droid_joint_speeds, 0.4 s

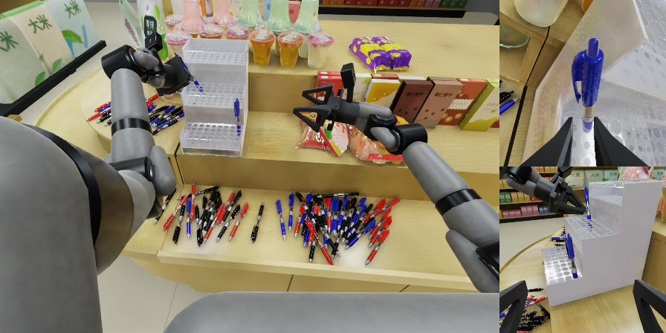R joints -16 29 -10 -95 34 6 -56, 624 -74 323, 38 93 0, 93 -38 -1, 89. L joints -35 3 22 -75 24 60 -15, 751 243 323, 82 -33 -47, -6 -86 50, 17. Torso joints 537. Base. Camera 65 59 661, 70 0 -72, 0 -100 0

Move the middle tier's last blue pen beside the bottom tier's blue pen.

[0.00, 0.00, 0.00, 0.00, 0.00, 0.00, 0.00, 0.01, -0.11, -0.01, -0.02, 0.23, -0.05, -0.13, -0.04, 0.81, 0.000, 0.000, 0.000, 0.000]
